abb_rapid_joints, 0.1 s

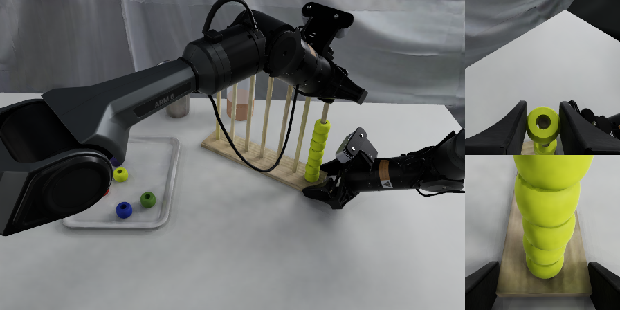R joints -15 131 -63 -89 -48 36, 432 -176 12, 39 72 -58, 87 -49 -2, 71. L joints -47 132 -128 0 38 -3, 451 -163 218, 59 -56 -58, -69 -73 0, 27. Camera -62 -20 513, 74 3 -67, 5 -100 2
T_ROB_R: MoveAbsJ [-15.3,131.1,-62.6,-89.1,-48.2,35.9], vmax, fine, tool0;
T_ROB_R: g_MoveTo 71.1;
T_ROB_L: MoveAbsJ [-47.0,131.7,-127.8,-0.3,37.5,-3.4], vmax, fine, tool0;
T_ROB_L: g_MoveTo 27.0;

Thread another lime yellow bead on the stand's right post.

T_ROB_R: g_MoveTo 62.7;
T_ROB_L: MoveAbsJ [-47.2,130.7,-124.5,0.0,33.9,-3.7], vmax, fine, tool0;
T_ROB_L: g_MoveTo 12.2;
